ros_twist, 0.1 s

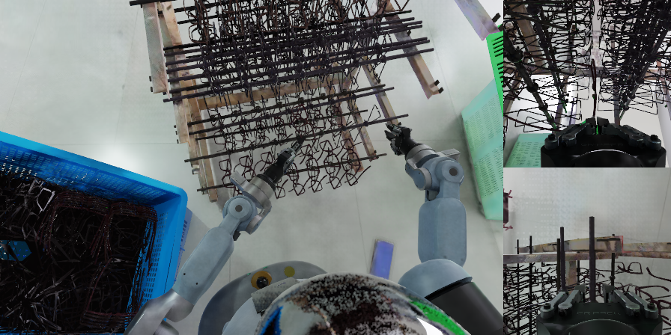R 435 -571 493, 79 -19 -59, -58 8 -81, 25. L 461 -255 575, 50 -86 -3, 5 -1 100, 4. Camera 122 37 1389, 35 -13 -93, -35 -94 0

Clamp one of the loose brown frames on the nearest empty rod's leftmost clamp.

right_twist: {linear: {x: 0.000, y: 0.000, z: 0.000}, angular: {x: 0.00, y: 0.00, z: 0.00}}
right_gripper: {position: 0.026}
left_twist: {linear: {x: -0.001, y: -0.021, z: -0.006}, angular: {x: 0.00, y: 0.00, z: 0.00}}
left_gripper: {position: 0.000}
